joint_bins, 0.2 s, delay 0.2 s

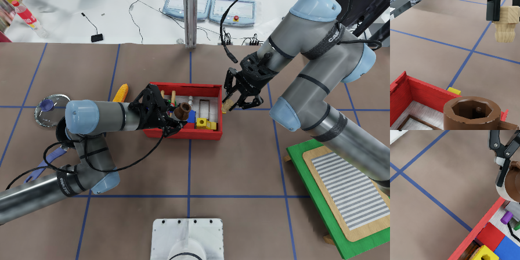R joints 51 -55 104 -89 145 -68, 476 -138 274, -18 39 -90, 79 61 11, 30. L joints -31 -119 -98 -147 -102 -17, 459 22 215, 32 -69 -65, -91 -41 -1, 54. Camera 188 -20 788, 36 -1 -93, 0 -100 1

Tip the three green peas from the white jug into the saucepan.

128 128 128 128 128 128 1 139 99 158 127 139 129 43
